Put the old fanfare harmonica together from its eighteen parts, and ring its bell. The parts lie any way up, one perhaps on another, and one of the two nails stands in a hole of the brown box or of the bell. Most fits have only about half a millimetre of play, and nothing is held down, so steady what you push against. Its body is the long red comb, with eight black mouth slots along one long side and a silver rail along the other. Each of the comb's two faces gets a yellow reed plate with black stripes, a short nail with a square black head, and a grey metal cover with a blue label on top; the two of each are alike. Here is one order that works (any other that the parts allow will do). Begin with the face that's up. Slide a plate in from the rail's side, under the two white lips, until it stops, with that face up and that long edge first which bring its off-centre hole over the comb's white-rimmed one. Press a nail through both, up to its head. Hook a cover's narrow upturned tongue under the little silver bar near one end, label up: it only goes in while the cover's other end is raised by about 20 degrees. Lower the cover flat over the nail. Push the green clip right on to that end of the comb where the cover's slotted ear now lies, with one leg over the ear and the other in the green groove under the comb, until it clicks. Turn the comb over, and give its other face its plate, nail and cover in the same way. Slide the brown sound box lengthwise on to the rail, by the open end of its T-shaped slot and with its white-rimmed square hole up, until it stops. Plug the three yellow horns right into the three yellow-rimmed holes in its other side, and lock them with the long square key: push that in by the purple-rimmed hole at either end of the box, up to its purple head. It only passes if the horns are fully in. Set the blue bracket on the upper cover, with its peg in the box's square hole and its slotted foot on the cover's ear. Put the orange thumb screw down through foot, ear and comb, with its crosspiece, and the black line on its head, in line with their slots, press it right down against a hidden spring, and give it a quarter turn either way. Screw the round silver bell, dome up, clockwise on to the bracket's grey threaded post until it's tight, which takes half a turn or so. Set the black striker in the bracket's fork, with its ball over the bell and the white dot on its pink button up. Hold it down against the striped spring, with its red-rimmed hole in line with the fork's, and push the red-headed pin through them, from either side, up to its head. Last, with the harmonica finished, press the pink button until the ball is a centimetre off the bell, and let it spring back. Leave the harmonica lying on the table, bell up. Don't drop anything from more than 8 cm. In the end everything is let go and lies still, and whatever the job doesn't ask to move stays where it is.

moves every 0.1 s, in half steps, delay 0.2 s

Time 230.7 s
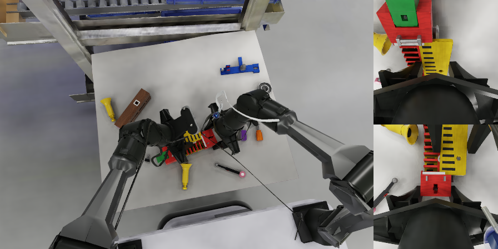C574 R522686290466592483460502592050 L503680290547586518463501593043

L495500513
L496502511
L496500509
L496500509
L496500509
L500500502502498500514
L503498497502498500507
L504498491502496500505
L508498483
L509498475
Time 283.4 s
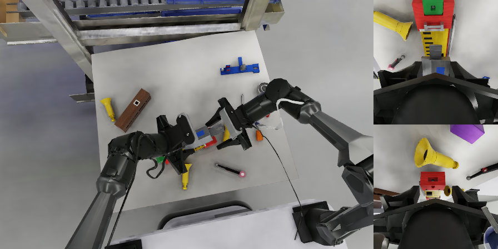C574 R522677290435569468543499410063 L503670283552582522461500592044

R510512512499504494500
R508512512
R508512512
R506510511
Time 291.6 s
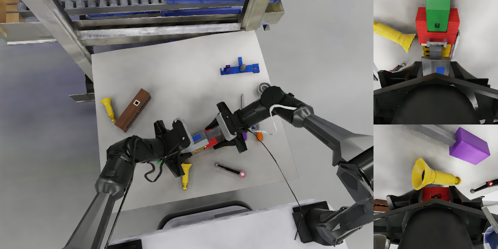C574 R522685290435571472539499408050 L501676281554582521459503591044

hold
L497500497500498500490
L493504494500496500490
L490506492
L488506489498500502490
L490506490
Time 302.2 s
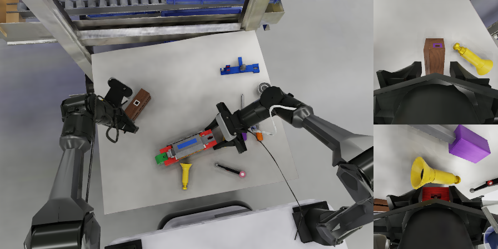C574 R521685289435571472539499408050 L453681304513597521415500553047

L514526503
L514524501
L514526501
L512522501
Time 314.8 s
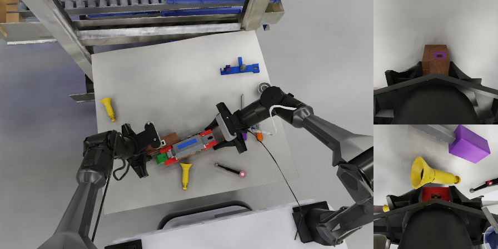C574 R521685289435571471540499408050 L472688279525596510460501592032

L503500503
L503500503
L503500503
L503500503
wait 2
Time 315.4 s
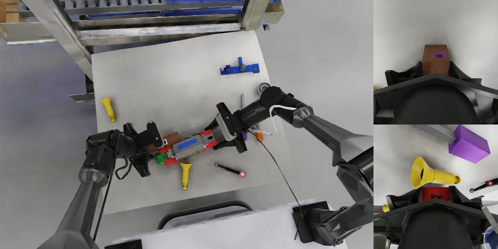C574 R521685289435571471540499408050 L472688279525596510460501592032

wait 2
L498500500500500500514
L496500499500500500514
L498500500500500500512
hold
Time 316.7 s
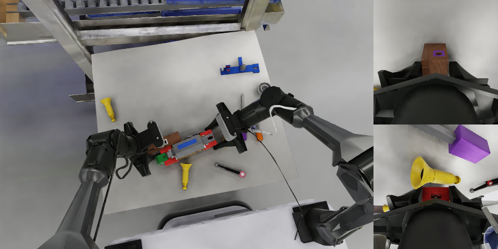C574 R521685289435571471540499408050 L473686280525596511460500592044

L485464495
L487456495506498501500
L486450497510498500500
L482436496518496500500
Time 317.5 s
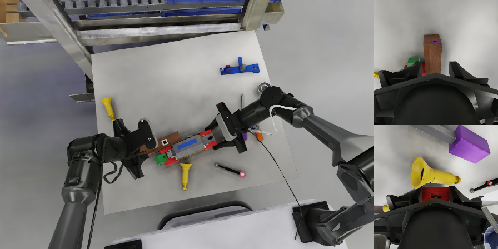C574 R521685289435571471540499408050 L468670279525594522460489591044

L460548485492500500500
L475560493484500499500
L482558496484498497500
L488546497488496497500
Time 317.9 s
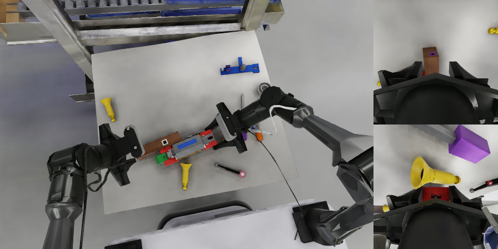C574 R521685289435571471540499408050 L461672276523595522462488592044

L493540496488496497500
L495536495489496496500
L497534493489498496500
L497532493491498496500
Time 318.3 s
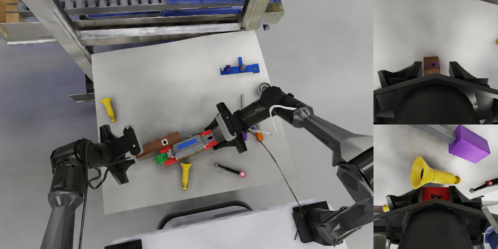C574 R521685289435571471540499408050 L460677276524596517461494592044

L497530493490498498500
L498530491490498498500
L498530491489496496500
L498526491491498496500
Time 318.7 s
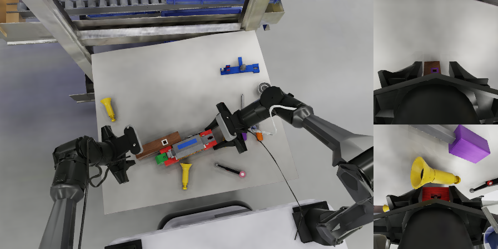C574 R521685289435571471540499408050 L459680276524596513461497592044

L498520491492498498500
L500514492494498499500
L500512492
L500512492
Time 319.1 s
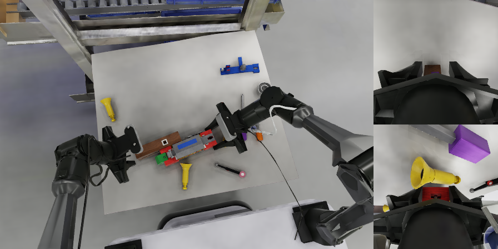C574 R521685289435571471540499408050 L459682276525596511461499592044

L499512494
L499510494
L499506496
L499502496
hold
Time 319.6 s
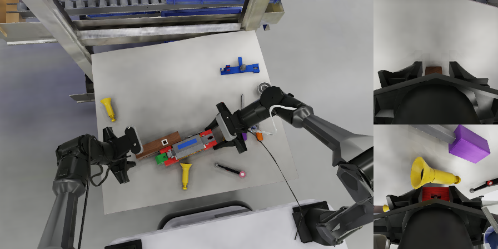C574 R521685289435571471540499408050 L459684275525596510461501592044

L500498500500498498460
L500496502502498498460
L500496502504498499470
L501494504504500501490
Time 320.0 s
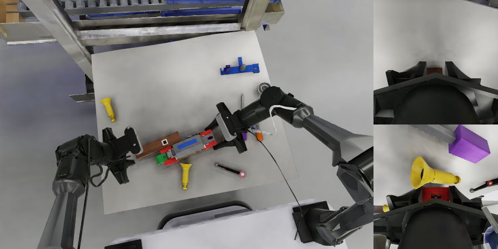C574 R521685289435571471540499408050 L459684275525596510460501592011

L525498516
L549502527502500498500
L566500535
L569496539504500501500
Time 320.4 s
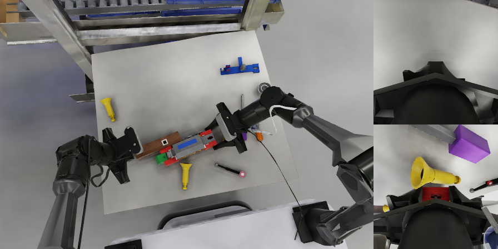C574 R521685289435571471540499408050 L461685275525596510459501591000

L567490539
L560488535506500501500
L549488531506502501500
L533486526506502501500
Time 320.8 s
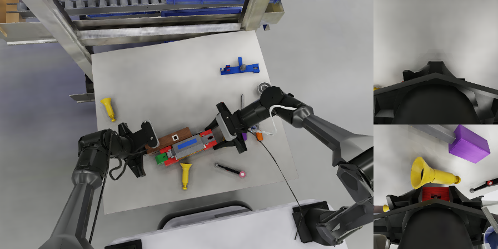C574 R521685289435571471539499408050 L472685280526596510459502591000

L528488522
L526490520
L527492518
L525490518504502501500
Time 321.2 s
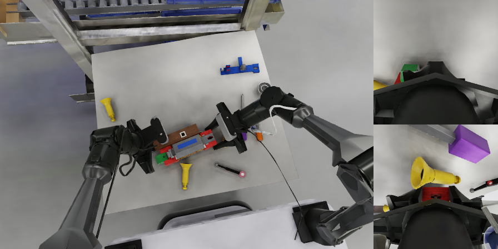C574 R521685289435571472539499408050 L476686282525596509459502591000

L523490517
L523490517
L523490515
L519488514
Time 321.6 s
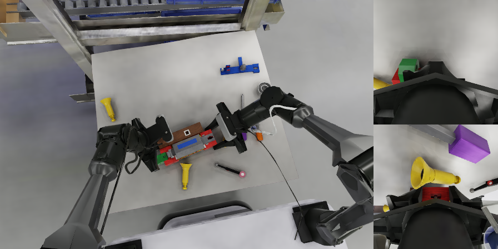C574 R521685289435571472539499408050 L479686283526596508459503591000

L514486513
L510486510506502501500
L508486510506502499500
L508486510506504499500
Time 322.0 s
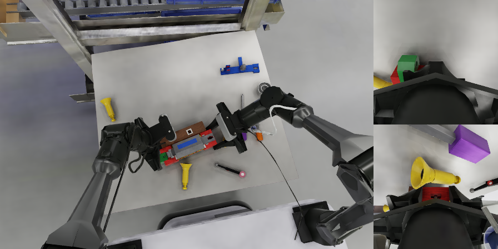C574 R521685289435571472539499408050 L480687283525596508459503591000

L508486510506504501500
L508488510
L506488509
L507490508
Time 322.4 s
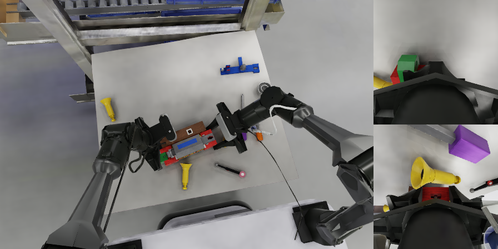C574 R521685290435571472539499408050 L480686283525597508460502592000

L505492505
L505494503
L504496501
L504498501
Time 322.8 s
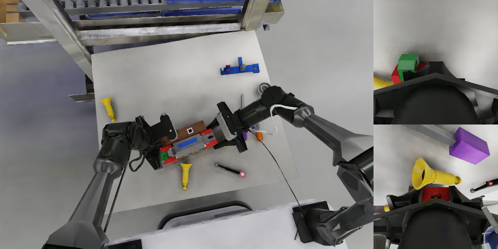C574 R522685290435571472539499408050 L481686284524597509460501592000

L502498500
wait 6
L501504496497498487500
L500508492492496478500
L498510489491496476500
L498512491492498470500
L496512491491498467500
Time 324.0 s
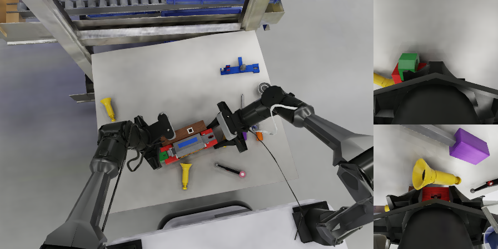C574 R522685290435571472538499408050 L481685284532594509460504591000

L503506497494498470500
L508500500497498475500
L509502498497498483500
L507504495496498489500
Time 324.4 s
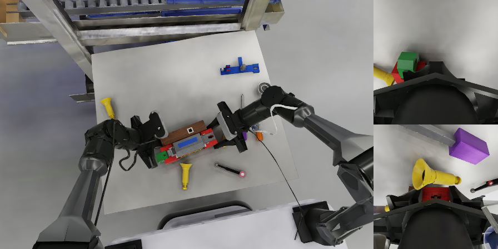C574 R522685290435571472538499407050 L481685285544589510460509591000

L508506493494498491500
L508506493493498492500
L508506493493498492500
L508506493493496492500
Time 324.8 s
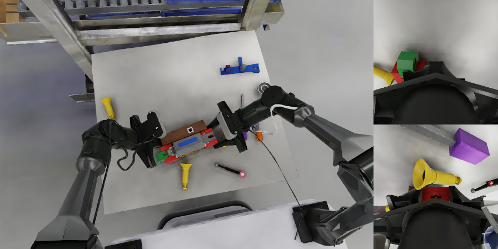C574 R522685290435571473538499407050 L481685286546588511461509591000

L508504493493498494500
L507504495495498495500
L507504495
L507504495
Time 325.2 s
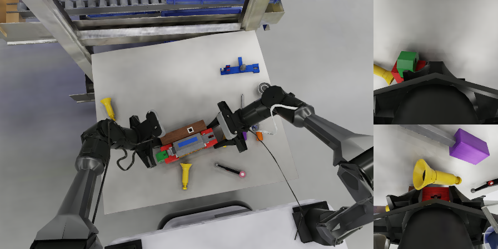C574 R522685290435571473538499407050 L481685286547588511459511591000

L507504495
L507504495
L508504493
L505502497502490500500
L502502500506480501500
L500504502508472502500
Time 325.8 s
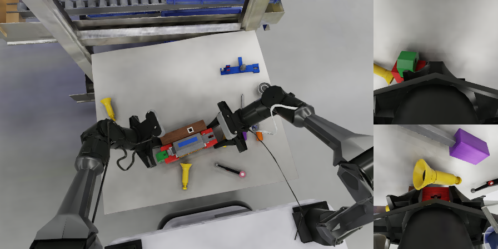C574 R522685290435571473538499407050 L481685285547587512457511589000

L495504505509470504500
L492504509511470506500
L489504512512470509500
L496502511512476509500
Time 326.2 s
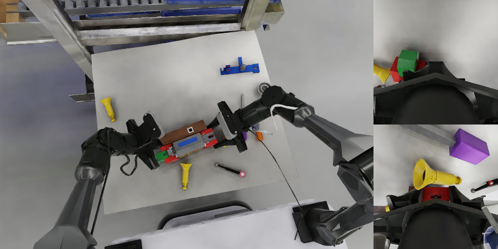C574 R522685290435571473538499407050 L480685285544587522445508583000

L504502511511482506500
L508502512509488506500
L506502511507494506500
L506502509505498505500
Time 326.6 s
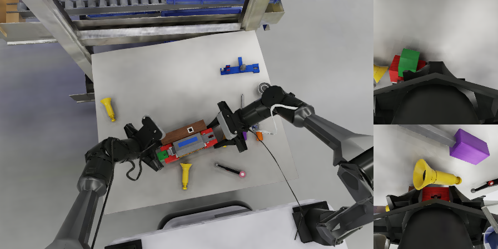C574 R522685291435571473537499407050 L480685285540587530435503576000

R497500495 L505500507505500505500
R497500495 L505500507505500505500
R497500495 L505502507505502505500
R497500495 L505502507505502505500
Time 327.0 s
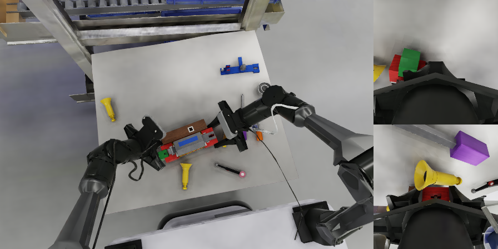C574 R522685291435571473537499407050 L480685286539587531434503575000

R497500495 L505500507505502505500
R497500495 L505502507505502505500
R497500495 L505502507503504505500
R497500495 L505500507503504505500
R497500495 L505500507503504505500
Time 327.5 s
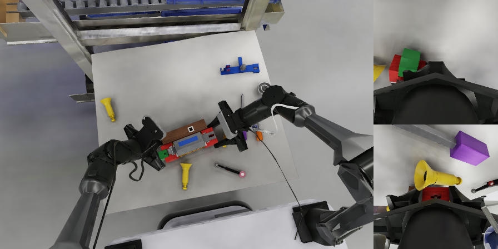C574 R522685291435571473537499407050 L480685286539587531433503574000

R497500495 L505500507503504505500
R497500495 L505500507503502505500
R497500495 L507500508503504505500
R497500495 L510500508503504505500
R497500495 L510500508505504505500
R497500495 L510500508505504505500
R497500495 L510500508505504505500
R495500495 L509500508503504505500
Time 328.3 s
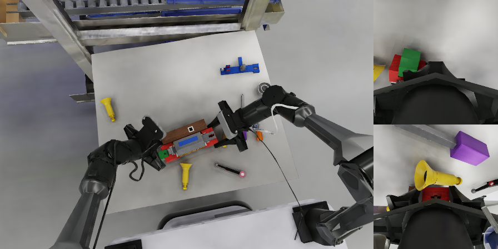C574 R522685291435571473537499407050 L480685286538587532433502574000

R495500493 L509500508503504505500
R495500493 L509500506503504505500
R495500493 L509500506503504505500
R495500493 L509500506503504505500
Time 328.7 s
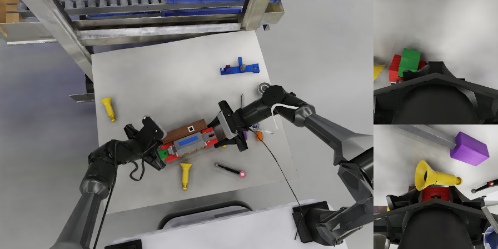C574 R522685291435571473537499407050 L481685286538587532433502574000

R495500493 L509500508503506505500
R495500493 L509500508503506505500
R495500493 L509500506503506505500
R495500493 L509500506503506505500
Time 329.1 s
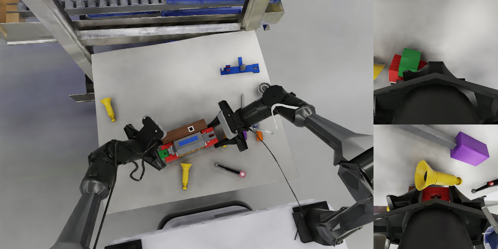C574 R522685291435571473537499407050 L481685286538587532432502574000

R495500493 L509500508503506505500
R495500493 L501500504503506505500
R495500493 L494500501503506505500
R495500493 L488502499503506505500
R495500493 L482502496503504505500
R495500493 L478494495
R497500493 L477486495
R501500496 L466476497501496506500
L456466503498488510500
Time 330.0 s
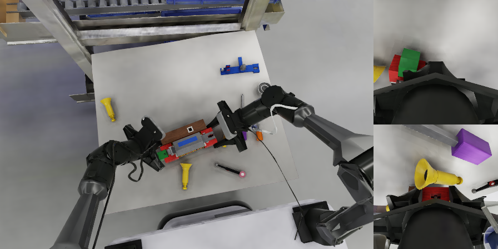C574 R521685290435571473538500408050 L480685285539587531433503575000

R504500501 L442470512495476513500
R507500506 L430480520494466517500
R509500508 L421492524494458519500
R508500512498506500490 L417498525494456519500
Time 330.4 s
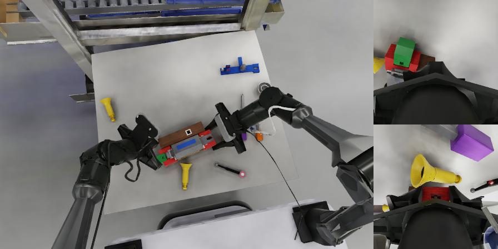C574 R521685289436571471541500409050 L476680286535588533426504567000

R506498511 L414498529496454520500
R506498509 L413498535500454520500
R506498509 L412498538502452521500
R504500509 L411498542506452522500
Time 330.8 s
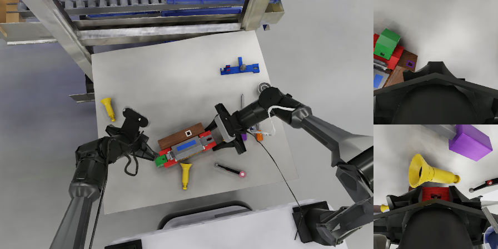C574 R521685288436571470541499409050 L468679289522591535411504546000

R502500509 L413494545510454521500
R501500506 L412490549512454519500
R499500504 L413486551516456520500
L413482553519456518500
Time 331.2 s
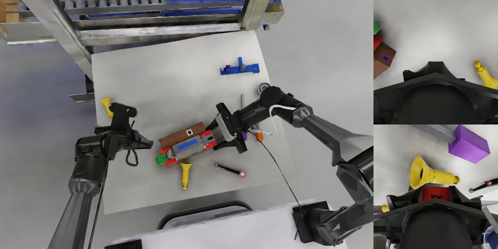C574 R521685289435571471540499408050 L460679293509592538402501520000

L416478558523456519500
L418476560525458518500
L419472563527460516500
L425470564530462515500
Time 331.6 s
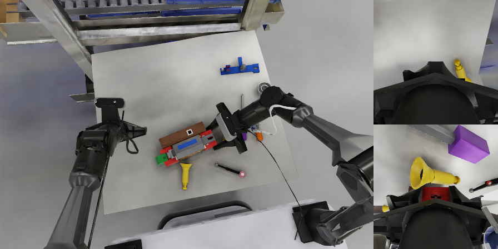C574 R521685289435571471540499408050 L452678299495590543400499492000

L429470565532466513500
L436470562532472513500
L443470555528480514500
L451478549523490515500
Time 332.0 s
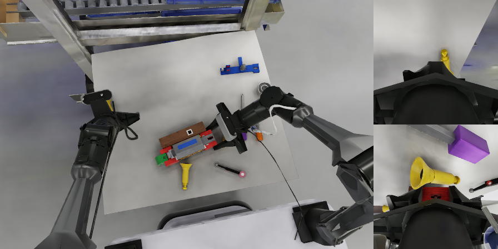C574 R521685289435571471540499408050 L446677306485586549405501468000

L459486540519498516500
L463488537517502518500
L464488533515504517500
L467490532515506517500
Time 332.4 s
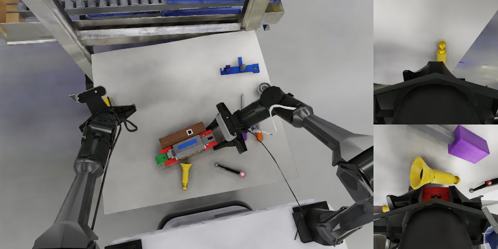C574 R521685289435571471540498408050 L444679309480583552409504459000

L467490530515506517500
L467488528513508517500
L471486522511510517500
L472484518509510516500
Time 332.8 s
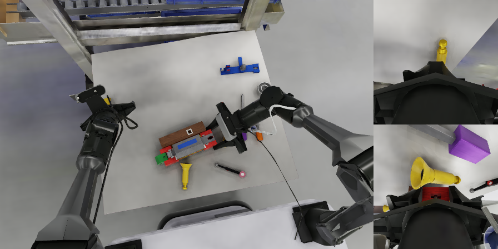C574 R521685289435571471539499408050 L442680312479582553410505457000

L474480517508510518500
L474480517508512518500
L474478517508512518500
L474478515508512518500
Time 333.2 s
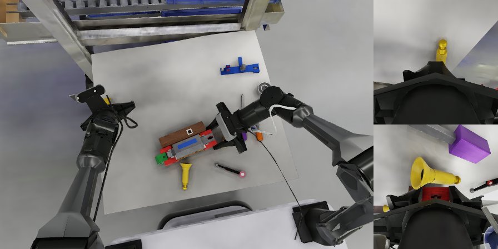C574 R521685289435571471539499408050 L442681312479582553410505456000

L479482514507510516500
L484486509505508513500
L489490506504506511500
L493492503503504507500
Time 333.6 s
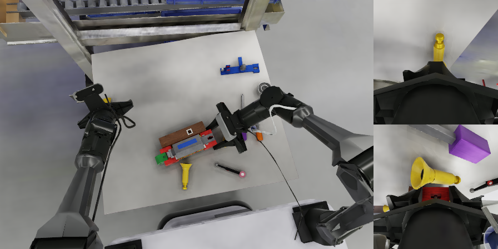C574 R521685289435571471539499408050 L440679314477579556409502459000

L496496499
hold
hold
hold
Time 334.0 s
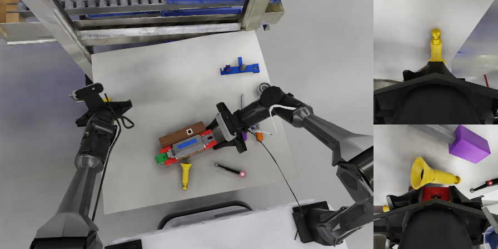C574 R521685289435571471539499408050 L439679314476578557408500461000

hold
hold
hold
hold
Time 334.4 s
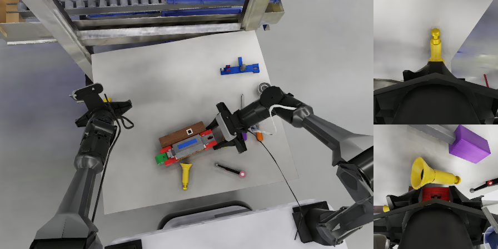C574 R521685289435571471539499408050 L439679314475578558408500461000

L502500502498500500532
L503502503496500501532
L505514503496500501523
L507524504498500500505
L505528503
L503528503
